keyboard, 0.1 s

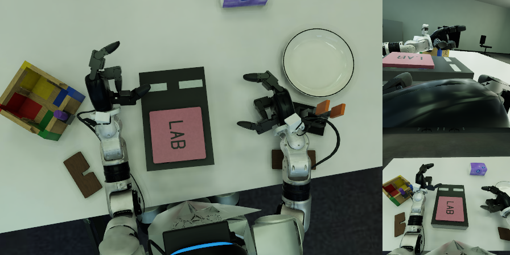R 123 692 151, -99 -10 12, 13 -12 98, 94, tips -35 30 128, -38 138 122, -56 44 53. L -125 626 207, 87 -30 39, -50 -55 67, 95, tips 34 29 120, 37 142 122, 53 41 49. Camera 780, 0 99 12, 100 0 0

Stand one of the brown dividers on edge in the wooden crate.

R> d6 r1 s12 k1 l1 x3
